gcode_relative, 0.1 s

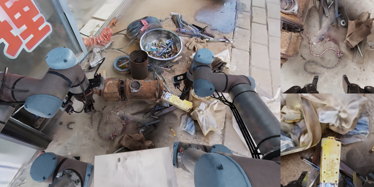R 363 -302 160, 2 4 -100, -84 54 0, 87. L 229 178 305, 0 0 -100, -97 -23 0, 48. Camera -88 -36 924, 52 -1 -85, -4 -100 -2

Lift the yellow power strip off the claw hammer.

T1 G91 G1 X0.7 Y0.7 Z-16.5 A0.0 B0.0 C-0.5 S78.8
T2 G91 G1 X0.2 Y-21.1 Z-8.7 A-1.4 B-1.2 C0.3 S47.9
